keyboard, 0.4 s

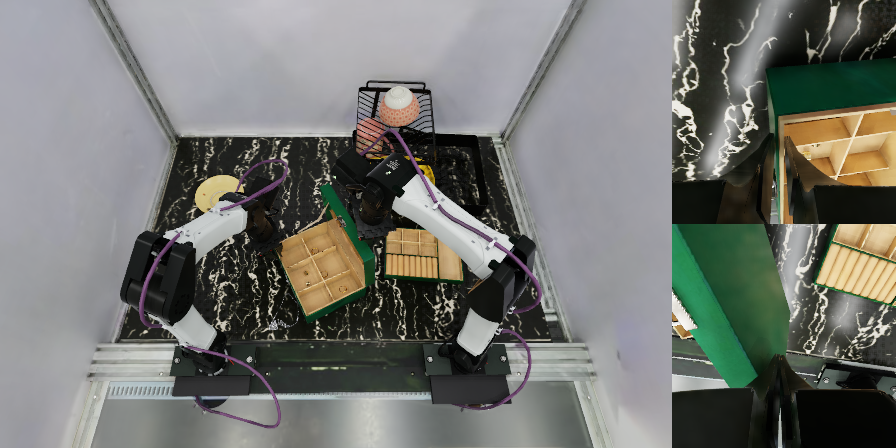R 68 733 390, -6 97 23, 98 2 19, 0. L -172 894 437, 9 98 18, 88 -16 44, 8. Camera 955, -1 86 51, 100 1 0

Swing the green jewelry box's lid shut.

R> a44 f4 s22 e1 L> x7
